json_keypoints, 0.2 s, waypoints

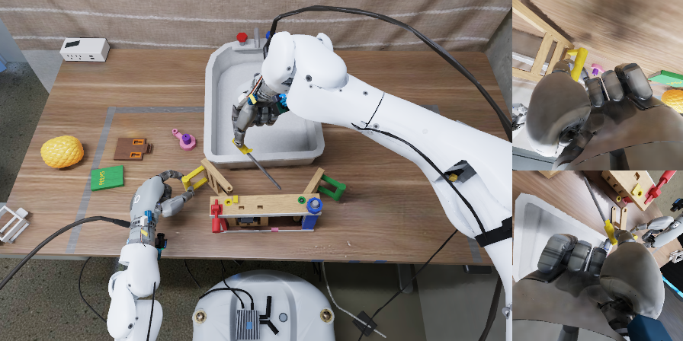R 553 51 215, -52 12 -84, -85 -1 53, 14, tips -45 -150 231, -44 -170 231, -20 -142 134, 1 -143 131, 21 -149 123. L 517 189 72, 44 -53 -73, 77 64 0, 15, tips -62 153 217, -62 178 218, -32 149 122, -11 150 120, 9 156 112. Camera 158 9 845, 46 1 -89, -1 -100 -1
{"right": {"points": [616.3, 36.8, 316.1, 568.0, 51.7, 205.9, 538.9, 51.2, 223.9], "thumb": [-45.4, -149.9, 230.7], "index": [-43.9, -170.5, 230.7], "middle": [-19.9, -142.2, 134.3], "ring": [1.1, -143.1, 130.9], "little": [20.8, -148.5, 123.4]}, "left": {"points": [464.6, 252.2, 159.7, 530.5, 200.5, 72.0, 503.3, 177.8, 72.1], "thumb": [-62.4, 153.0, 216.8], "index": [-62.3, 177.7, 217.9], "middle": [-31.7, 149.1, 122.3], "ring": [-10.6, 150.5, 119.6], "little": [9.0, 156.4, 112.4]}}

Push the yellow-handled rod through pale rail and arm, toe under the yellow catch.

{"right": {"points": [617.8, 45.9, 300.9, 561.2, 65.4, 196.4, 544.5, 65.0, 207.4], "thumb": [-45.9, -149.1, 231.1], "index": [-44.0, -170.7, 230.8], "middle": [-19.9, -142.2, 134.2]}, "left": {"points": [462.5, 250.9, 157.1, 522.4, 193.5, 69.8, 507.1, 180.7, 70.0], "index": [-62.5, 178.1, 218.0]}}
